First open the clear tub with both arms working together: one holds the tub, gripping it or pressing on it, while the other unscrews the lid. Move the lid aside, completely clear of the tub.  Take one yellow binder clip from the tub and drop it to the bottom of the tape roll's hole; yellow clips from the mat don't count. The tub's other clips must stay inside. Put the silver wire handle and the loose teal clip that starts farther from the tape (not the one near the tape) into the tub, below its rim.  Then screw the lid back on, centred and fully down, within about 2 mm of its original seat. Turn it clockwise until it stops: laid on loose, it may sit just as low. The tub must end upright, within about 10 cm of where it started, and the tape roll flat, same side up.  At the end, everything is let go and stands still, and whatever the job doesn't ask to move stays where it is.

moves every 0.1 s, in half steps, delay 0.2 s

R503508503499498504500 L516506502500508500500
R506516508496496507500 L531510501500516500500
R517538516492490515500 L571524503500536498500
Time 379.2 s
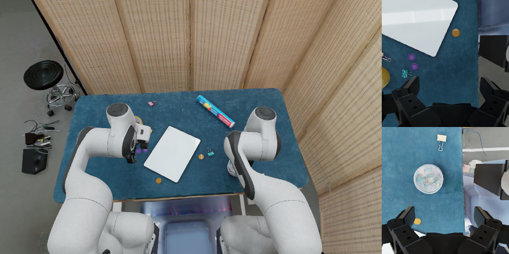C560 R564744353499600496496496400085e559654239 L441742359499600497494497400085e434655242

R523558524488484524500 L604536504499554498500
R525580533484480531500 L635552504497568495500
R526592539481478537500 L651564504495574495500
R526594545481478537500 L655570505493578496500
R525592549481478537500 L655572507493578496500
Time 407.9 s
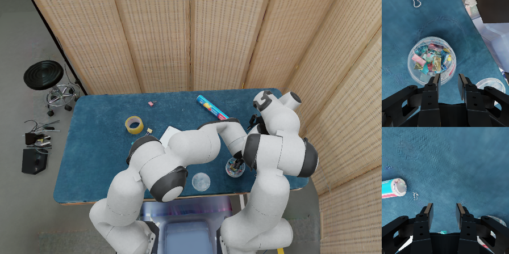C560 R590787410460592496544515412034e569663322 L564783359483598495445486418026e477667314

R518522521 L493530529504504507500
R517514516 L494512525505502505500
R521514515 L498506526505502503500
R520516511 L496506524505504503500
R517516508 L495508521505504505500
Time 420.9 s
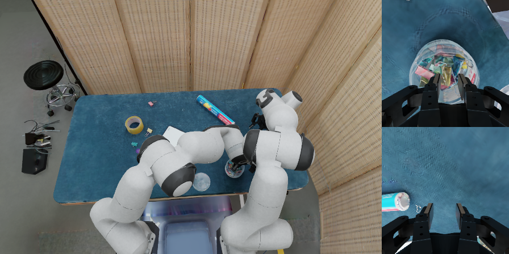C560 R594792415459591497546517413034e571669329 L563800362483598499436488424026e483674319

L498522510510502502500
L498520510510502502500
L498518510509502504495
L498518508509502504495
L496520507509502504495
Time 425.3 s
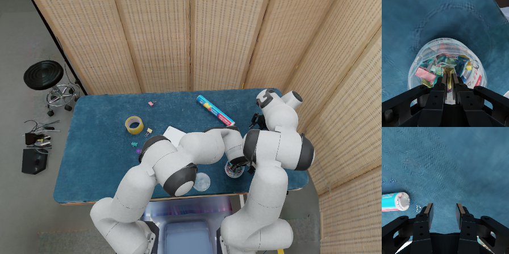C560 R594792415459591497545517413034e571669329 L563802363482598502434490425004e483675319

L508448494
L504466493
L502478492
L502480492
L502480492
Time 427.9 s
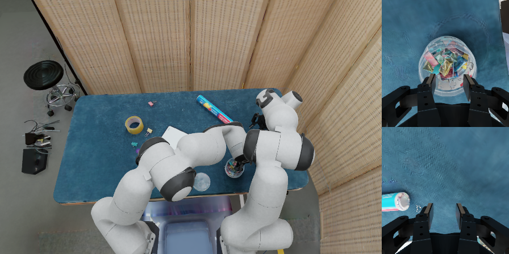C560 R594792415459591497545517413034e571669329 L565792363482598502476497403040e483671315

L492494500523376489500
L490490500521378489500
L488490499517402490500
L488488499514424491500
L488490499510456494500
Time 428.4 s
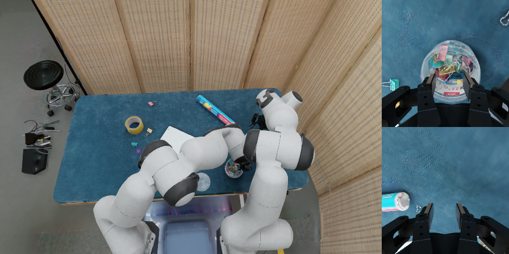C560 R594792415459591497545517413034e571669329 L566793363485599502553510416040e485671312

L490490498505476495500
L490490498503488497500
L492492498503494497500
L492492498503496497500
L493492496
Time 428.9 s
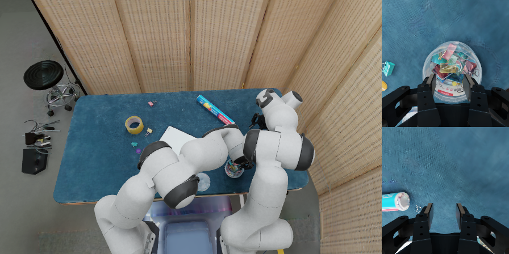C560 R594792415459591497545517413034e571669329 L565793363486599502572512431040e485670310

L493492496
L493492496
L495494497
hold
hold
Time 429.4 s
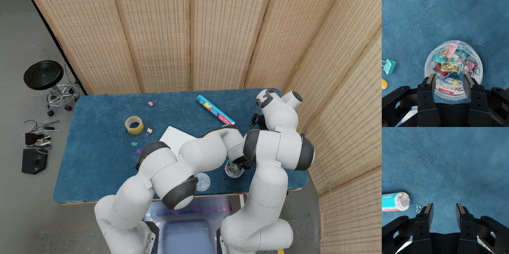C560 R594792415459591497545517413034e571669329 L564792363487599503573512433040e484669309

L504504501
L503504503
L503504503
L503504503
L503504503
L503504503
L503504503
L503506503496500499500
L505510503492500498500
L505516505484500496500
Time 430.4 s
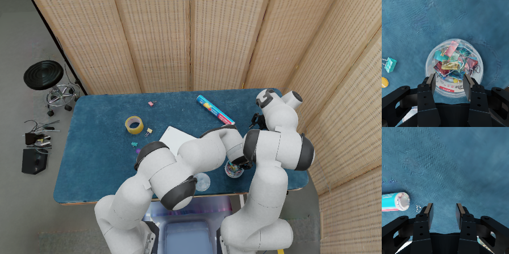C560 R594792415459591497545517413034e571669329 L564791363487599503573512433040e483668309

L504520509479502495500
L503528511481504495500
L503534511484504496500
L505536505490504498500
L508536502494504499500
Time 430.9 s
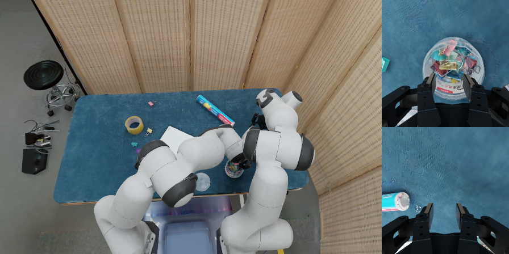C560 R594792415459591497545517413034e571669329 L563794363490599496575505434040e483670311

L510530500496504499500
L508524502496504499500
L505520505496504499500
L504520507
L502522507
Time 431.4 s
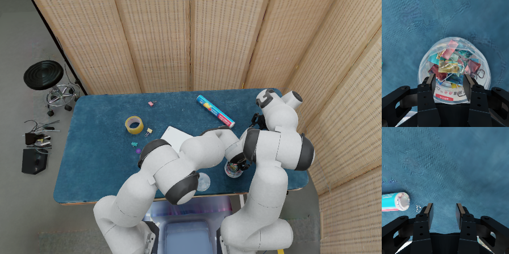C560 R594792415459591497545517413034e571669329 L562800363490599493575503434040e485672313

L502524507
L502520507
L503520505
L501522504
L501526504
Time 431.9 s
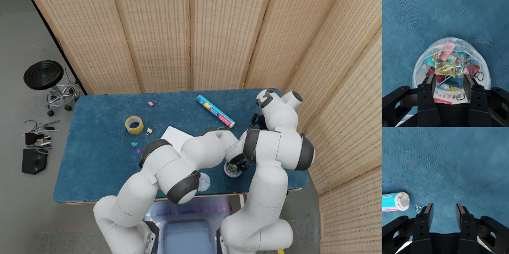C560 R594792415459591497545517413034e571669329 L562802363490599493575503434040e486673314

L501530504
L501534504
L501534504
L501534504
L501534504
L501534504
L501534504
L501532504
L499532504
L499534504
L499534504
L499532504
L499532504
L499532504
L499532504
L499528504
L499524504
L500514502
L500502502498502500500
L502492500500506500482
L502482500500510500482
L504478501500522500483
L508472502500534500500
L508470502500554500500
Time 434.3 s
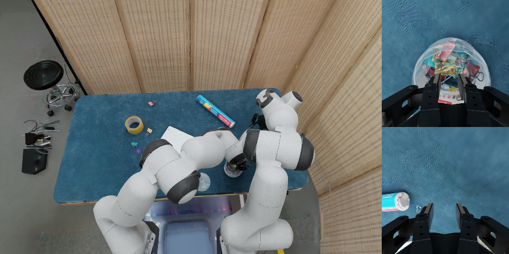C560 R594792415459591497545517413034e571669329 L563802363490599493574503433024e486673314

L507470504502568500500
L500500500500500500500
L500500500500500500500
L497502503
hold
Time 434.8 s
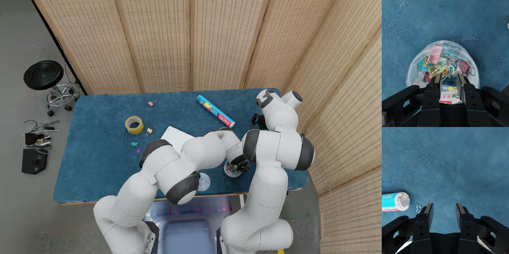C560 R594792415459591497545517413034e571669329 L565801362491599495561501420022e485673313

hold
L500500502500518500500
L499500504500530500500
L499498506500560500500
L498496510501586502500
L498494510503606503500
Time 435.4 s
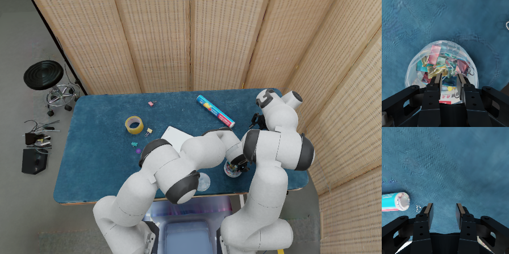C560 R594792415459591497545517413034e571669329 L565801361491599494555500417022e485673314

L497492512503616505500
L498492510502622507500
L497492512500624508500
L497492512500620510500
L495492511499618512500
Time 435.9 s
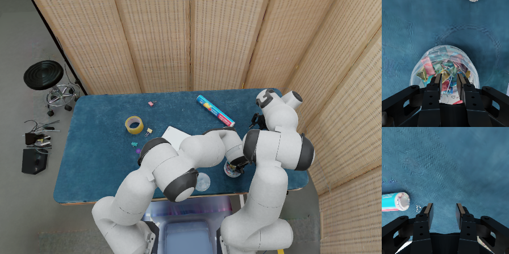C560 R594792415459591497545517413034e571669329 L566800362489599501491500400022e484673315

L493494511501594513500
L492494508501574513500
L492496508502546511500
L492498508502526509500
L492498508502514507500
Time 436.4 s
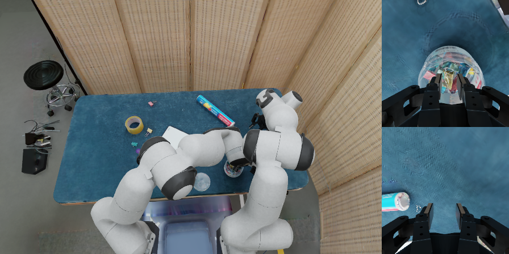C560 R594792415459591497545517413034e571669329 L566799363487599507435497424022e483673316

L491498510503508505500
L493498511503506505500
L493498511503506505500
L496498507503504503500
L499498506
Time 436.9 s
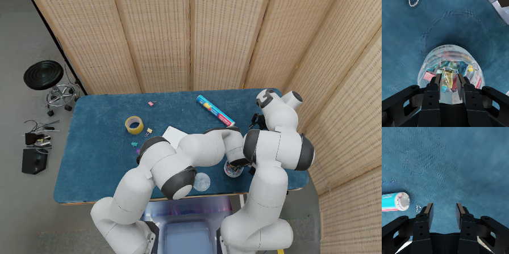C560 R594792415459591497545517413034e571669329 L566799363486599508430496428022e483673317

hold
hold
hold
hold
L502502500
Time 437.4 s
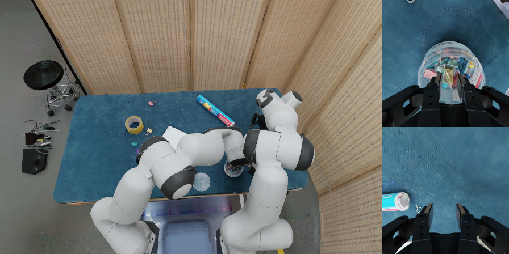C560 R594792415459591497545517413034e571669329 L565798364485599509429496430022e482673317

L502504500502500499500
L502508500505500497500
L502512500505502495500
L502516499508500494500
L499518498508500494500
L495522497506498493500
L493524496505498495500
L492526498503496495500
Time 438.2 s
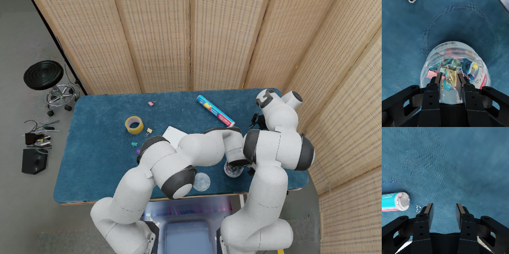C560 R594792415459591497545517413034e571669329 L566800365487598512427498431022e483673317

L492528500503496497500
L492530500
L494528501
L496524501503496497500
L496524499503496497500
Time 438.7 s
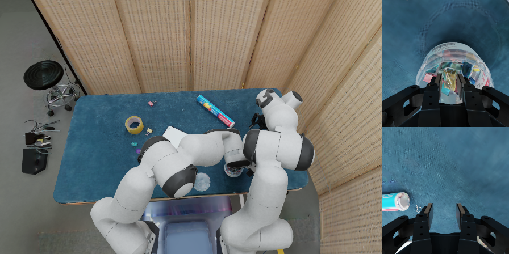C560 R594792415459591497545517413034e571669329 L565804365487598512427499432022e483674318

L496526499503496497500
L496526499
L494528499
L492532498
L492532498
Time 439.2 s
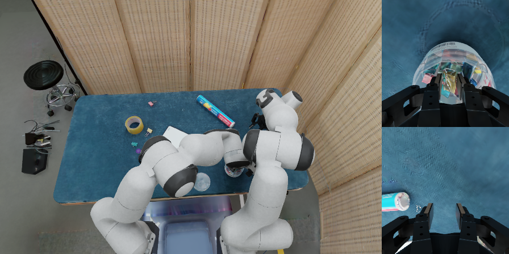C560 R594792415459591497545517413034e571669329 L565805365488599512427500431022e484675319

L490532498
L490532498
L490532498
L490532498
L490532498
L490532498
L490532498
L490532498
L490532498
L490532498
L490532498
L490532498
L490526498
L492522498
L496514499502498500500
L499504498
L500498498500500500500
L500490498
L499490498501500496500
L497488497499502494500
L495488497500502492500
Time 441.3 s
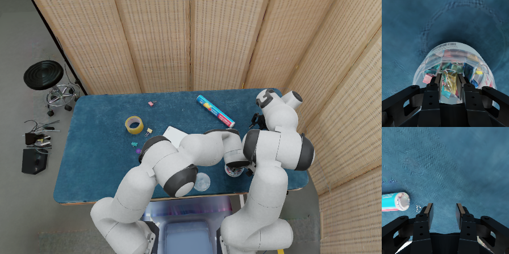C560 R594792415459591497545517413034e571669329 L565805366489599513427500431022e484675319

L493488496500502490500
L489490495500502492500
L485490492499502494500
L483494492
L485498492
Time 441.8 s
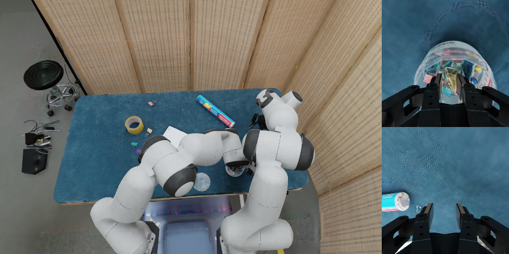C560 R594792415459591497545517413034e571669329 L566805366491599513427503432022e483675319

L485500492
L487504493
L487506495
L487510495
L485514494
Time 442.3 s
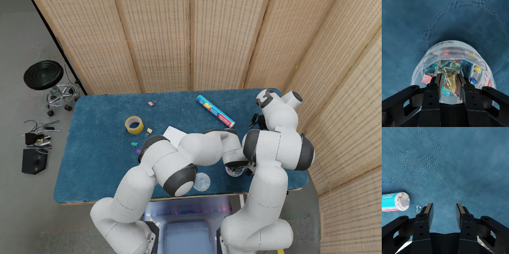C560 R594792415459591497545517413034e571669329 L566805366492599513427503432022e483675319

L484520496
L483522496
L483524496
L483522496
L481522495
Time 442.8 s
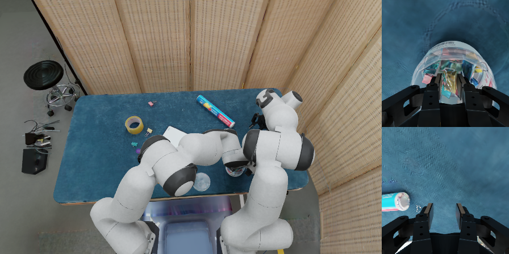C560 R594792415459591497545517413034e571669329 L566806366493599513427503432022e483675319

L481522495
L481522495
L481522495
L481522493
L481522493
L481522495
L481522493
L481522493
L481522495
L481522493
L481522493
L481524493
L481524493
L481524493
L481526493
L481526493
L481526493
L481526493
L481526493
L481526493
L481526493
L481526493
L481526493
L481526493
L481526493
L481526493
L481526493
L481526493
L481526493
L481526493
L481526493
L481526493
L481524493
L481520493
L481516493500500500505
L481512493500500500505
L481512493500500500505
L479512493
L481512493500500500495
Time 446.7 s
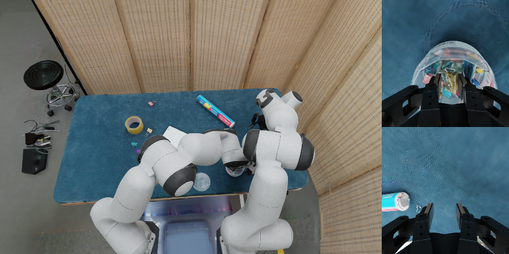C560 R594792415459591497545517413034e571669329 L566806367493599513427504432025e483675319

L481512493500500500495
L481516493500500500495
L481520493
L485518494
L485520494
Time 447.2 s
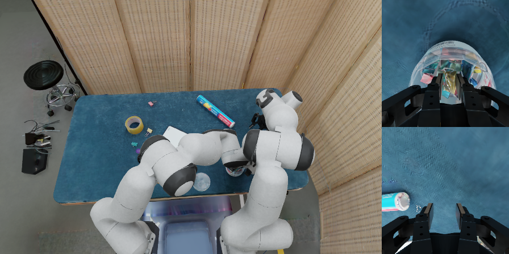C560 R594792415459591497545517413034e571669329 L566806366493599513427504432020e483675319

L485520494
L485522494
L485520494
L485520494
L485520494
L485520494
L485520494
L485520494
L485520494
L485520494
L485520494
L485520494
L485520494
L485520494
L485520494
L485520494500500500480
L485520494500500500480
L485520494500500500480
L485520494500500500482
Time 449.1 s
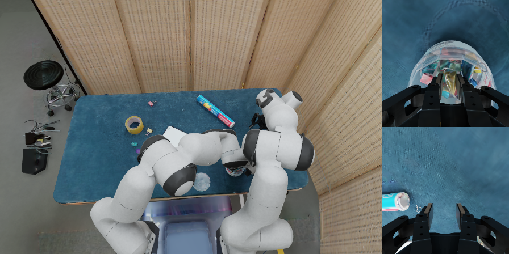C560 R594792415459591497545517413034e571669329 L566806366493599513427504432019e483675319

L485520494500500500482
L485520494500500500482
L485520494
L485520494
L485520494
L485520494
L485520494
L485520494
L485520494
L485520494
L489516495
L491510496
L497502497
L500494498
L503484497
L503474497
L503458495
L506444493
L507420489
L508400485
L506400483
